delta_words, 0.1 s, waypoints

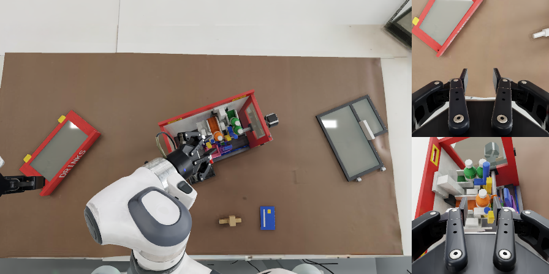R 22 622 71, 59 65 48, 31 37 -88, 37. L -399 549 -30, 0 100 0, 100 0 6, 41. Camera 890, 2 99 14, 100 -2 0

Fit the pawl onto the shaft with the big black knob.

R right 1 up 1 tipnear 1 close 1 L right 0 ccw 1 open 1
